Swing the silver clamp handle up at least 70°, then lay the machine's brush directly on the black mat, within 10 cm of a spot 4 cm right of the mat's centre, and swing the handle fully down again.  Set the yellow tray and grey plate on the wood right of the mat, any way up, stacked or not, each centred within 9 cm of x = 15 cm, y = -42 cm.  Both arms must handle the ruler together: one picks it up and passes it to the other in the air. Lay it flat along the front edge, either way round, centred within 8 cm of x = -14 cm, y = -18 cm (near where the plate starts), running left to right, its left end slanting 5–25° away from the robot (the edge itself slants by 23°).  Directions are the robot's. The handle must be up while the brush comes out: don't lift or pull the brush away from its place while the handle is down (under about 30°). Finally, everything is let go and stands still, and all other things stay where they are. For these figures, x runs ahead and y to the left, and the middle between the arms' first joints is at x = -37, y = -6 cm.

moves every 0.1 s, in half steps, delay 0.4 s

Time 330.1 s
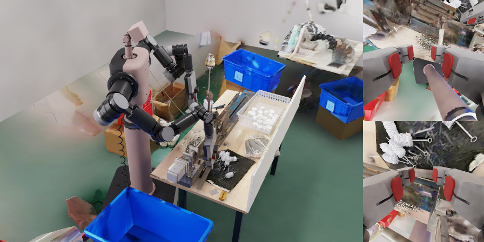C535 R546827616512596525469527409053e480733563 L521785693513598484476487404054e498732744

hold
hold
hold
L500500500500500500506
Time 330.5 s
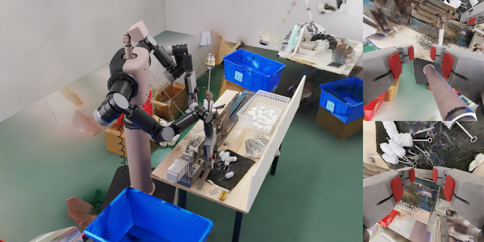C535 R546827616512596525469527409053e480733563 L521785693513598484476487404055e498732744

hold
hold
hold
hold
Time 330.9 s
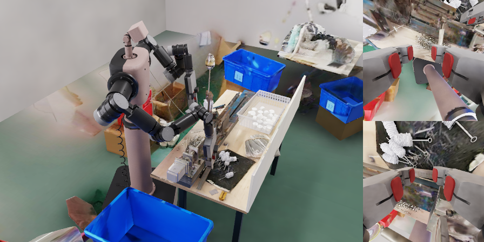C535 R546827616512596525469527409053e480733563 L521785693513598484476487404049e498732744

hold
hold
L500500500500500500506
hold
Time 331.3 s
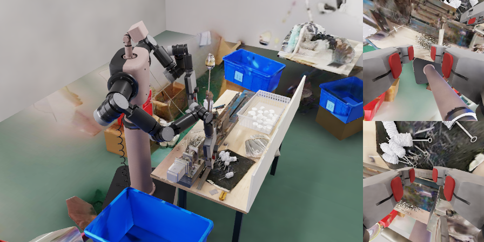C535 R546827616512596525469527409053e480733563 L521785693513598484476487404055e498732744

hold
hold
hold
L500500500500500500507
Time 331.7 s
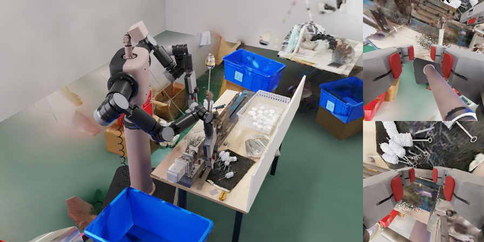C535 R546827616512596525469527409053e480733563 L521785693513598484476487404054e498732744

hold
hold
hold
hold
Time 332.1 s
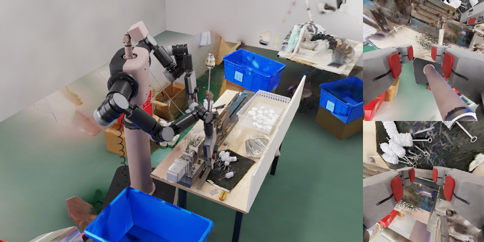C535 R546827616512596525469527409053e480733563 L521785693513598484476487404050e498732744

hold
hold
L500500500500500500506
hold
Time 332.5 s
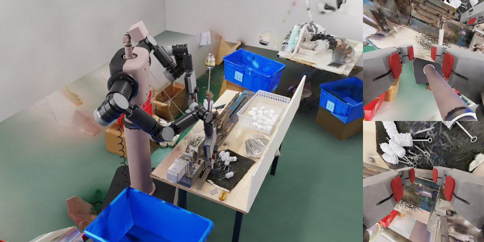C535 R546827616512596525469527409053e480733563 L521785693513598484476487404055e498732744

R503504504502500501482
R502508508503500499482
R502508508501500498485
R502510508503500499481 L500500500500500500505
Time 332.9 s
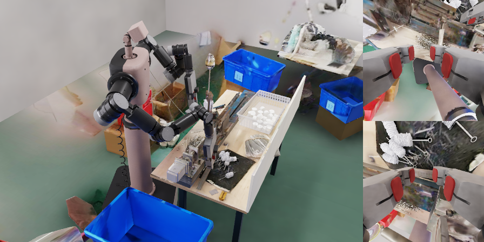C535 R546827616512596525469527409053e480733563 L521785693513598484476487404055e498732744

R502512508502502501494
R502514505500500500491 L500500500500500500506
R500516504
R500518500
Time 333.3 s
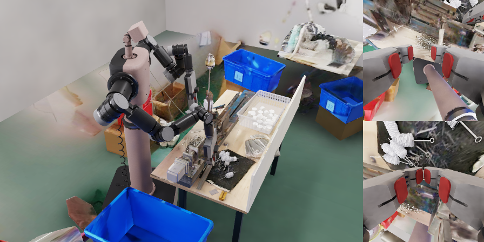C535 R547828617513596526469529409017e480734564 L521785693513598484476487404048e498732744

R500516500
R500512500
R498512499 L500500500500500500507
R498512499
